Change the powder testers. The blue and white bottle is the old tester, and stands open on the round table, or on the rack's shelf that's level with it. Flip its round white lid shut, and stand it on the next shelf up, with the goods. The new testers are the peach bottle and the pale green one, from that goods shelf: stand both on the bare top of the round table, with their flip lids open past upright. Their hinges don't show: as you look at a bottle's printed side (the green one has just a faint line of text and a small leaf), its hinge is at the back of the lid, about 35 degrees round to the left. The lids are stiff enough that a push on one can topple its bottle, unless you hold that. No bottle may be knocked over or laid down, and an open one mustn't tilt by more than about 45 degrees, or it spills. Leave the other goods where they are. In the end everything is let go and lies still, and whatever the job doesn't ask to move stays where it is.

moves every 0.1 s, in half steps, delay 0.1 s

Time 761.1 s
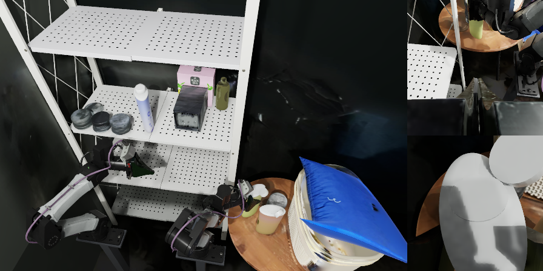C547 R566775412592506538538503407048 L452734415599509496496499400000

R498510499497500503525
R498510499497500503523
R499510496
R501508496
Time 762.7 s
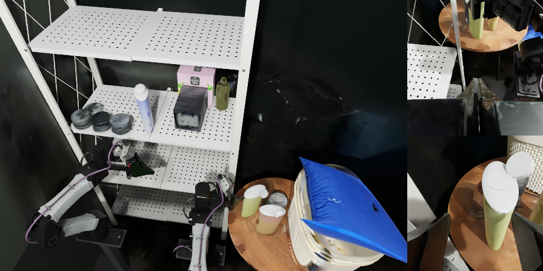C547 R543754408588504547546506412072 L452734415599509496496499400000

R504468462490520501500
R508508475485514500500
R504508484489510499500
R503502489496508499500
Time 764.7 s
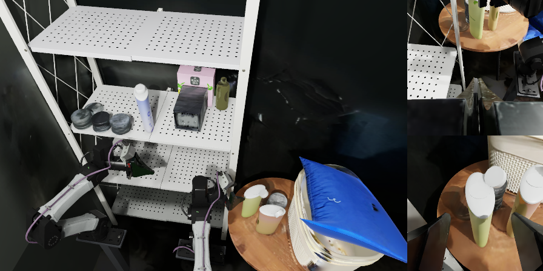C547 R543748402592507538538502408072 L452734415599509496496499400000

hold
hold
hold
hold
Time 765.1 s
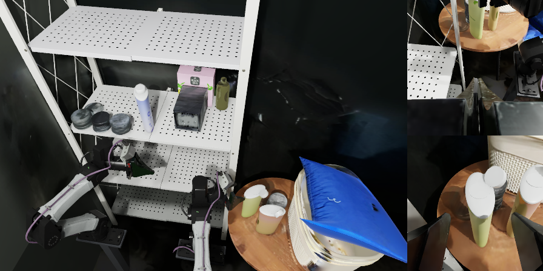C547 R543748402592507538538502408072 L452734415599509496496499400000

done
